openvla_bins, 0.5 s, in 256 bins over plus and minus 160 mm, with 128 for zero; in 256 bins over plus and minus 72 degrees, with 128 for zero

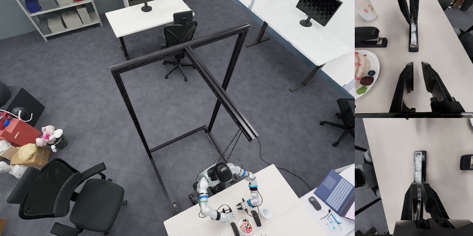R 403 817 1552, 26 14 95, 29 93 -22, 9. L 523 776 1575, -72 52 46, -31 -83 46, 20. Camera 1800, 0 -49 -87

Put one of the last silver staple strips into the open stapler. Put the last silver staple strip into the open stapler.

122 129 107 127 125 124 63 107 140 132 129 128 130 149
